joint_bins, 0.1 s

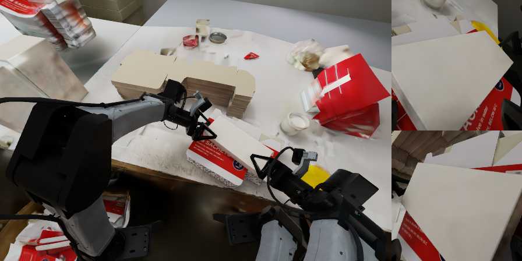R joints -56 33 24 -57 -56 -13, 181 -250 125, 81 28 -51, -15 -75 -65, 98. L joints -26 117 79 -25 63 28, 328 -98 116, -21 -89 -40, -87 -2 49, 98. Camera 68 1 551, 50 -9 -86, -10 -99 5

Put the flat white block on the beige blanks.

128 128 128 127 128 127 255 128 128 128 128 128 128 255
